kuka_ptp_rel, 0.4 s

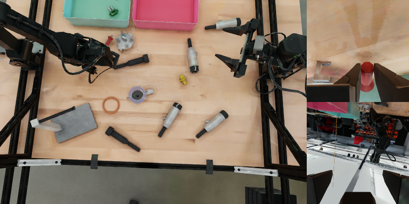R joints 13 0 1 -1 26 -7, 27 -224 190, 24 97 -1, -96 23 -14, 80. L joints -5 91 35 -17 -36 118, 74 182 24, 56 -28 -78, 45 89 0, 12. Camera -309 -16 884, 20 0 -98, 4 -100 0

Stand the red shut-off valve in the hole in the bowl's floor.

L: PTP_REL {A1 0.06, A2 -10.62, A3 13.98, A4 -25.09, A5 -0.07, A6 -0.19}
L: GRIP(0.0)
